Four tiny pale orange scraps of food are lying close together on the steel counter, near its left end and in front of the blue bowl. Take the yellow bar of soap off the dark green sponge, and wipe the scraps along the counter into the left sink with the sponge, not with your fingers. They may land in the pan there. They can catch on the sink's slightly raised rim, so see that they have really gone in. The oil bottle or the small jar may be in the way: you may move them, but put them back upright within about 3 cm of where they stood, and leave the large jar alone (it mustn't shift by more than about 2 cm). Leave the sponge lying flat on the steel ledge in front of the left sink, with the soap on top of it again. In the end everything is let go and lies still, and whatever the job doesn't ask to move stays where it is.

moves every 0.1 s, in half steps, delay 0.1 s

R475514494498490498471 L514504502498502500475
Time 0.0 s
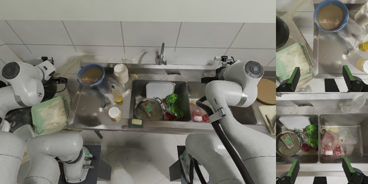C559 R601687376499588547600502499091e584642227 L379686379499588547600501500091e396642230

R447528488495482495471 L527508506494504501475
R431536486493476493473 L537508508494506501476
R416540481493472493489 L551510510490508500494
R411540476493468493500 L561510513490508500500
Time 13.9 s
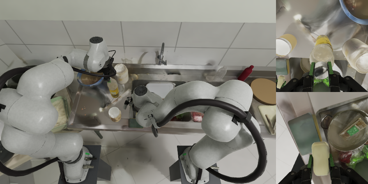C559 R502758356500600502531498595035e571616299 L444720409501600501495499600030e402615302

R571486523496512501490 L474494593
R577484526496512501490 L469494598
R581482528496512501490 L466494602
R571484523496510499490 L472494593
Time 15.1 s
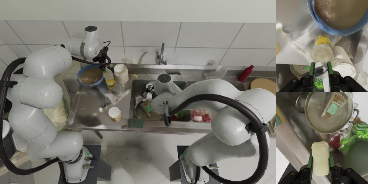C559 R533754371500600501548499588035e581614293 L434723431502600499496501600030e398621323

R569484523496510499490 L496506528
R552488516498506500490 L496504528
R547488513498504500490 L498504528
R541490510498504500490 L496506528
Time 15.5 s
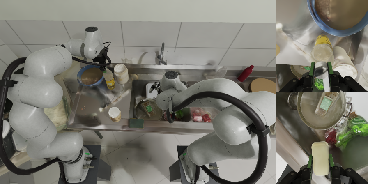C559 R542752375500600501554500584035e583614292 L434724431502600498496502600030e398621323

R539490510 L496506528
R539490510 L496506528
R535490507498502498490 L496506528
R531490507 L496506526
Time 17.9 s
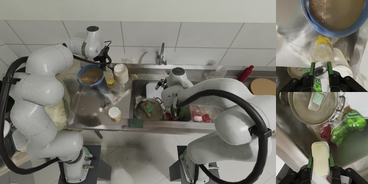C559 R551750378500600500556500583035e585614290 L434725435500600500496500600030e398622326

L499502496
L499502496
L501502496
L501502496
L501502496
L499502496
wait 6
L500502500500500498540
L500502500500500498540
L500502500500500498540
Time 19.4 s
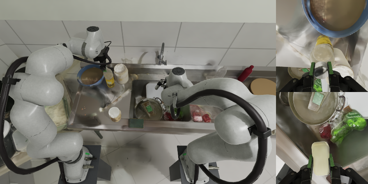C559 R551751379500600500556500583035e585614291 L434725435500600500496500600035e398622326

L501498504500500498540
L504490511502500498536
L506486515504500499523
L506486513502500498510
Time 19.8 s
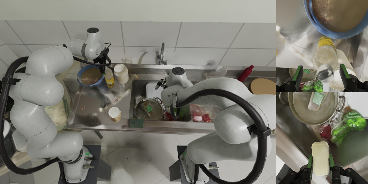C559 R550751379500600500556500583035e584614291 L433726434499600499496501600090e398622326

L504488511
L503492507
L502498502
hold
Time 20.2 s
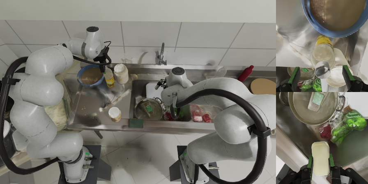C559 R550751379500600500556500583035e584614291 L434725435500600501496499600090e398622326

hold
hold
hold
L507470491
L515436482
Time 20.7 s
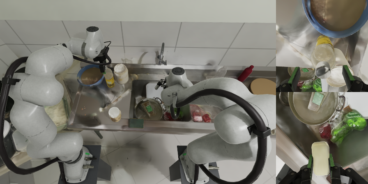C559 R550751379500600500556500583035e584614291 L434725434500600500495500600090e398622325

L531438458500504500500
L540450435
L547472416502506500500
L533490426
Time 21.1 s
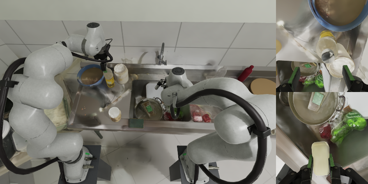C559 R550751379500600500556500583035e584614291 L440716429501600499497501600090e399620321

L528508421
L528516421504502503500
L535522414
L527518431506500503500
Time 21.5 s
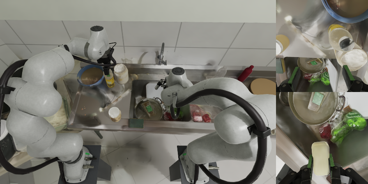C559 R550751379500600500556500583035e584614291 L445717420501600497500503600090e401618314

L527524431506500503500
L527530431508500503500
L532540424508498501500
L523534439506498501500
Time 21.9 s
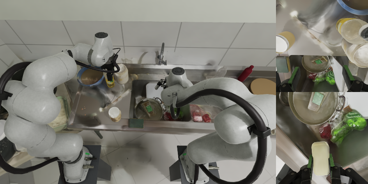C559 R550751379500600500556500583035e584614291 L452721409501600497502503600090e402616308

L524534435506498503500
L526534433506498503500
L533540426508500501500
L525532439508500501500
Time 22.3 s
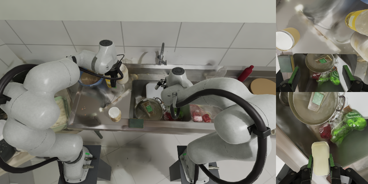C559 R550751379500600500556500583035e584614291 L458726400501600496503503600090e403616304

L524532437508500501500
L522532435508498503500
L529538428508498501500
L521530440508498501500
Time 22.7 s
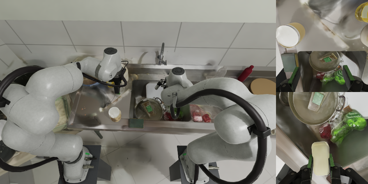C559 R550751379500600500556500583035e584614291 L464731391501600497505503600090e404616301

L523532439508498501500
L524534437508500501500
L531538428506500501500
L521530440506500501500
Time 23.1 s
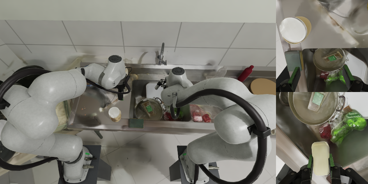C559 R550751379500600500556500583035e584614291 L470737382501600497506503600090e405615299

L521530440508498501500
L523532439508498501500
L531538430508500501500
L523530443508500501500
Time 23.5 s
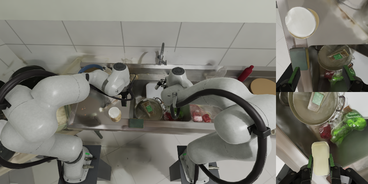C559 R550751379500600500556500583035e584614291 L475742373500600497507503600090e406616298

L525532441508500501500
L525536441506500501500
L533542432506500501500
L526536445
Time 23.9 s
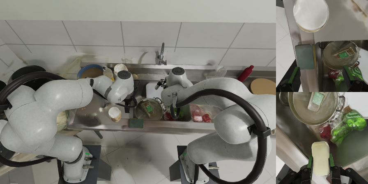C559 R550751379500600500556500583035e584614291 L479745365500600498508502600090e407616297

L529542444
L533548444504500499500
L535554441
L530550450504502499500
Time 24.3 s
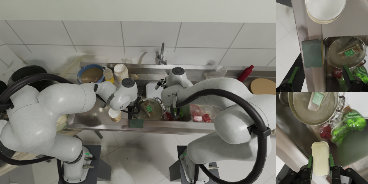C559 R550751379500600500556500583035e584614291 L485750355500600498508502600090e409616297

L521554467
L511556481
L508556489
L506554489
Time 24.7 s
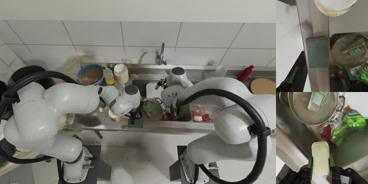C559 R550751379500600500556500583035e584614291 L487756351500600499509501600090e410617301

L508546489
L505540493
L503534494
L503530496
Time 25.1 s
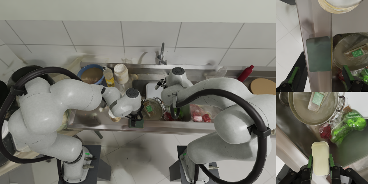C559 R550751379500600500556500583035e584614291 L488762349500600498509502600090e412618308

L503528496
L505528495
L505524495
L505518495
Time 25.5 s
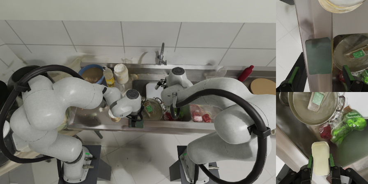C559 R550751379500600500556500583035e584614291 L488764349500600499509501600090e412619311

L505514495
L503510496
L502508498
L502508498
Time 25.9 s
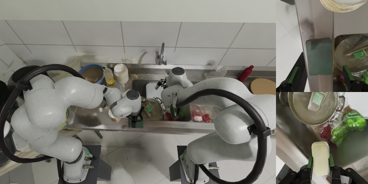C559 R550751379500600500556500583035e584614291 L488765349500600498509502600090e413619312

L503508496
L501508496
L498506498
hold
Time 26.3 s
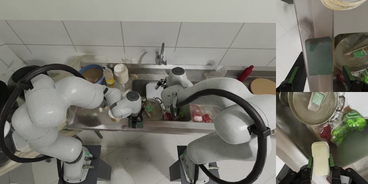C559 R550751379500600500556500583035e584614291 L489766349501600500509500600090e413620312

hold
hold
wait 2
L500516500
L500532500
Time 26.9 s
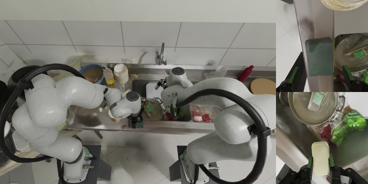C559 R550751379500600500556500583035e584614291 L489766349500600500509500600090e413620314

L500536498
L503542494
L503540494
L505534497
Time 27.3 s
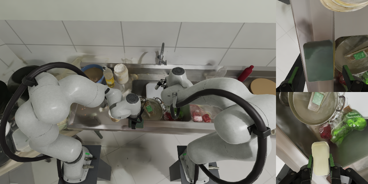C559 R550751379500600500556500583035e584614291 L488771349500600501509499600090e415621317

L506528499e524512514
L508522501e525510506
L508518501
L510516500
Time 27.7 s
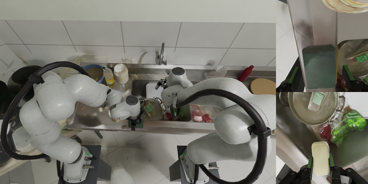C559 R550751379500600500556500583035e584614291 L487776348500600501509499600090e418623320

L510516500
L510512501
L510508503e514506502
L509504505e512504500
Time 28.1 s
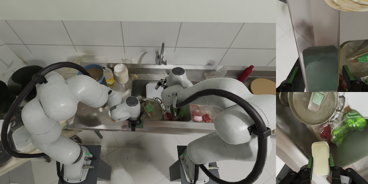C559 R550751379500600500556500583035e584614291 L488778348500600500509500600090e419624320

L509502505
L510498501
L510498501
L508498501
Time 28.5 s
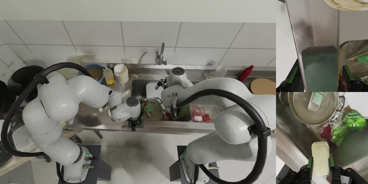C559 R550751379500600500556500583035e584614291 L488778348501600501509499600090e420624320

L504500501
hold
hold
hold
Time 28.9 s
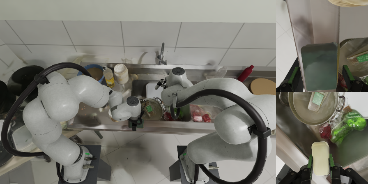C559 R550751379500600500556500583035e584614291 L489778348501600500508500600090e420624320

hold
hold
hold
hold
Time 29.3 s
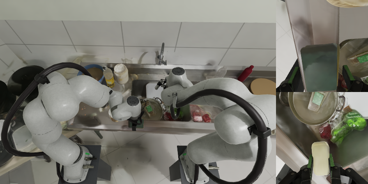C559 R550751379500600500556500583035e584614291 L489778348501600500509500600090e421625320

L500500500500500500460
L500500502500500500460
L500500502500500500460
L500500500500500500460
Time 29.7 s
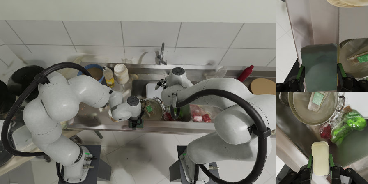C559 R550751379500600500556500583035e584614291 L489778348500600500509500600063e421625320

L498500500500500500460
L498500500500500500460
L498500500500500500460
hold
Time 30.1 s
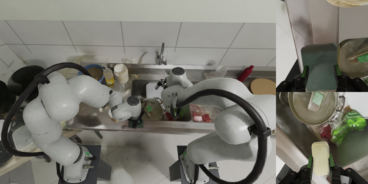C559 R550751379500600500556500583035e584614291 L489778348500600500509500600056e420624320

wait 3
L494462501500508500490
L490422500500518500490
L479378503502528500490
L468342509506534501490
L430340524510538501490
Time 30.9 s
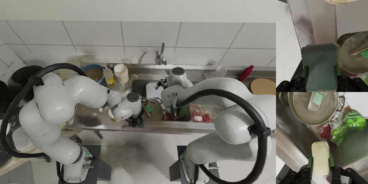C559 R550751379500600500556500583035e584614291 L490771347501600495518505598056e417622314

L396352531512542502490
L403400526514530502490
L399442527512524502490
L398474529510520501490
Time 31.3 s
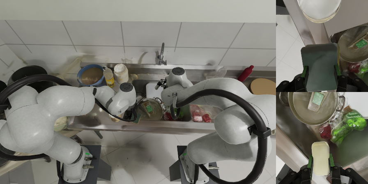C559 R550751379500600500556500583035e584614291 L480750351501600497539502592056e406615294

L394490532506520503490
L413494527506514503490
L413492527506514501490
L411488529506516501490
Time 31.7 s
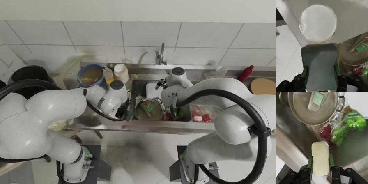C559 R550751379500600500556500583035e584614291 L468750355500600497548502588056e401615288

L400488533506520501490
L415486528506514501490
L411486527506514501490
L407486526508516501490
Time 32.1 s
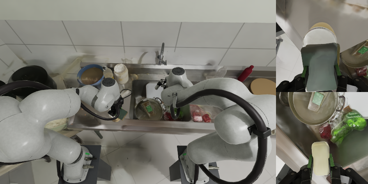C559 R550751379500600500556500583035e584614291 L458750359501600497555502584056e399615286

L396488531508520501490
L411488525508514503490
L407490524508516503490
L403492526507518505490
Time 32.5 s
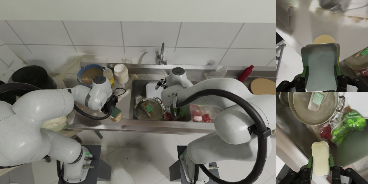C559 R550751379500600500556500583035e584614291 L447750363502600496562502579056e396615284

L393494528507522505490
L408494522507516505490
L406496520507516505490
L403498516509518505490
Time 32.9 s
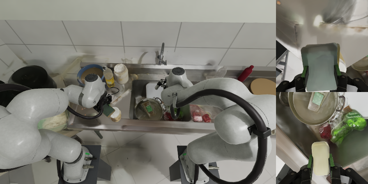C559 R550751379500600500556500583035e584614291 L435751366502600496569502572056e394615283

L392502518510522503490
L411500515510516503490
L409504511510516503490
L406506508509520505490
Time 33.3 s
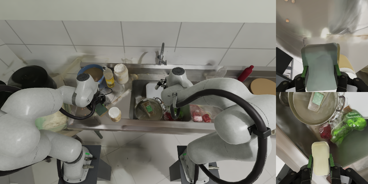C559 R550751379500600500556500583035e584614291 L423753368502600496576501565056e392615283

L396510506510522503490
L414508505510516503490
L413510503510516503490
L411512503509520505490
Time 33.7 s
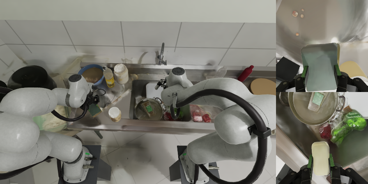C559 R550751379500600500556500583035e584614291 L412755369502600496581500559056e391615283

L400514503507522505490
L417512502508516503490
L415514503506516503490
L413520503505520505490
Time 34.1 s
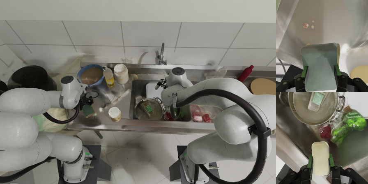C559 R550751379500600500556500583035e584614291 L399757369502600498586499550056e389615283

L402524503505522505490
L419522504503518505490
L417526504503518505490
L412528505503520507490
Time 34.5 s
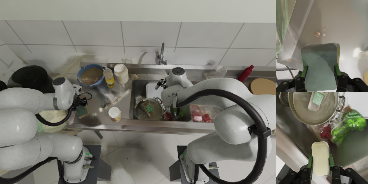C559 R550751379500600500556500583035e584614291 L388760369503600499591498542056e387615285

L408528506503520507490
L418524506503516507490
L434530508501512506490
L448534510501510506490
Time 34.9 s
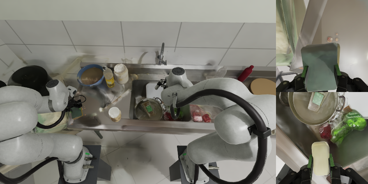C559 R550751379500600500556500583035e584614291 L378764369502600499594498534056e386615290

L458538510501510506490
L464536511501508506490
L470532510501506504490
L474526510501504504490
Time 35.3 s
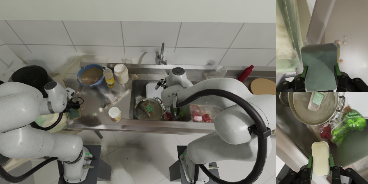C559 R550751379500600500556500583035e584614291 L374768369501600499595499531056e386615296

L480522511
L484520512502504502490
L486520512
L486518510
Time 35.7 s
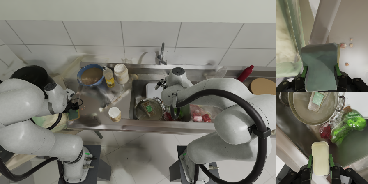C559 R550751379500600500556500583035e584614291 L371771369501600499596500529056e386615302

L490512511
L494508511
L496504512
L498502512
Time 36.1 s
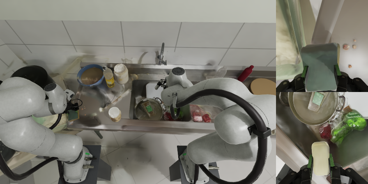C559 R550751379500600500556500583035e584614291 L370773369500600498596500529056e386616304

L499502510
L499502508
L499502504
hold
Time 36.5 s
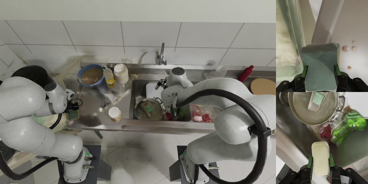C559 R550751379500600500556500583035e584614291 L370773370500600500596500528056e386616305

hold
hold
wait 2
L500518502
L500538502
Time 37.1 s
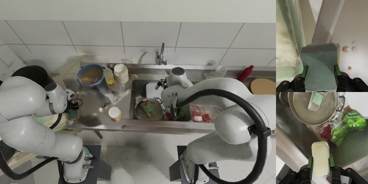C559 R550751379500600500556500583035e584614291 L370773371500600500596500529056e387616307

L510544501
L520542501
L536532505
L549522511
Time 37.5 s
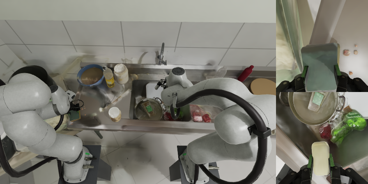C559 R550751379500600500556500583035e584614291 L371778371500600500596500529056e388617313

L575520513
L597522513
L588528507
L596532504494498501490
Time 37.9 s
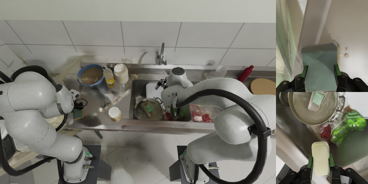C559 R550751379500600500556500583035e584614291 L379778375501600503596499528056e391618315

L603536503492496501490
L589536499492496501490
L599538499491498503490
L607538500490498502490
